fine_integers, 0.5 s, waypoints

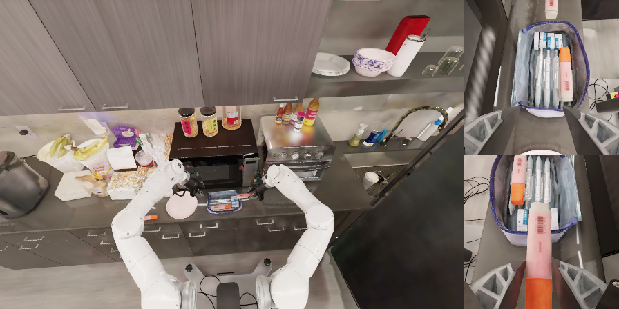R 517 -151 84, 3 57 -82, 100 4 6, 24. L 526 111 142, 2 -53 -85, -100 -5 0, 45. Camera -96 -18 1129, 67 -4 -74, -6 -100 -1
51691,-15087,8446,-18381,-19440,-6392,2435,52602,11064,14214,19542,-18631,5566,4510

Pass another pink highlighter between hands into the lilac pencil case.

52690,-1416,10475,-18339,-19342,-6384,0,52602,11041,14233,19544,-18631,5561,4646
